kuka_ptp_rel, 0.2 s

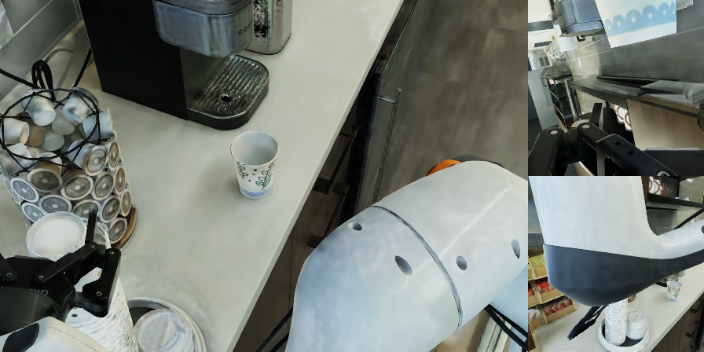R joints 27 17 37 -83 -88 62 113, 525 292 492, 56 -82 -14, 82 53 21, 88. Camera 155 507 996, 32 -55 -77, -86 -50 0

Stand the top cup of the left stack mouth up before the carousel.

PTP_REL {A1 0.79, A2 -0.45, A3 -0.08, A4 -7.23, A5 -2.95, A6 0.32, A7 2.53}
GRIP(87.8)
